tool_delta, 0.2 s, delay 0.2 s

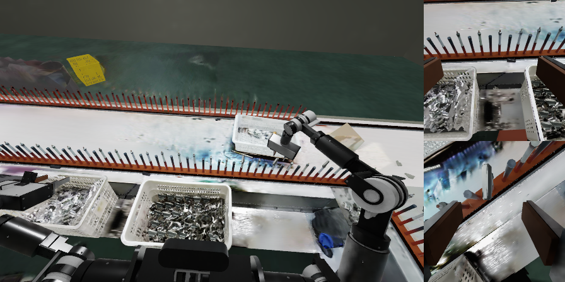R 398 720 605, 22 93 28, 77 0 -64, 48. L -545 554 335, 6 60 80, 100 1 -8, 74. Camera 1191, 3 71 70, 100 -4 0

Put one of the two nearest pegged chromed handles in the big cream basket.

R503492532499499502499
